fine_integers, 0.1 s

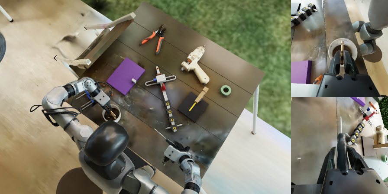R 226 -168 57, 31 66 -69, 91 0 41, 27. L 172 173 66, -13 -75 -65, -99 14 4, 7. Camera 51 -151 1237, 23 19 -96, 61 -79 -1
22646,-16819,5717,-17541,-20623,-11295,2693,17209,17334,6595,15740,-17761,6835,750

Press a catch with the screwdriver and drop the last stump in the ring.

21263,-18215,4780,-19003,-18036,-11278,0,17203,17353,6589,15733,-17774,6829,0
